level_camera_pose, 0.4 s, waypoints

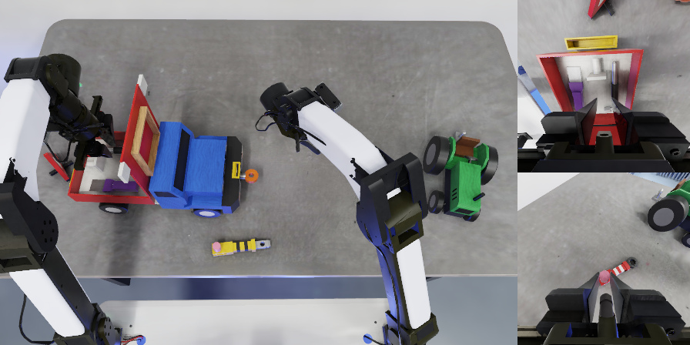R 170 757 446, 56 74 36, 54 0 -84, 17. L -319 706 367, 17 98 -1, 7 0 100, 26. Camera 835, 1 91 41, 100 -1 0
R543689362556574536554500416017 L420676342517598499507500600026

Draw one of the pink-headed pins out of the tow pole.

R541690361543586528548505413000 L420674326519598503528492596025
